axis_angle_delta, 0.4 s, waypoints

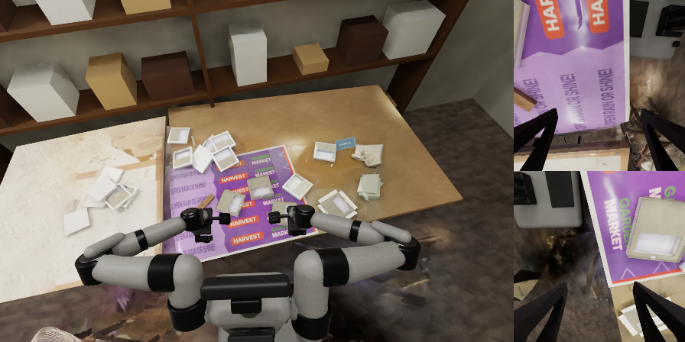R 316 -169 153, 0 3 -100, 100 -2 0, 69. L 311 190 148, -4 -4 -100, -100 -8 4, 89. Camera -104 -33 1212, 55 1 -83, -2 -100 -3

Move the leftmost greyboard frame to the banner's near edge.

right position: 2.9 3.9 -2.0; rotation: 0.83 -0.16 -0.54 7.8; gripper: 3.6
left position: 3.9 -0.1 -1.6; rotation: -0.41 0.22 0.89 11.8; gripper: 8.9
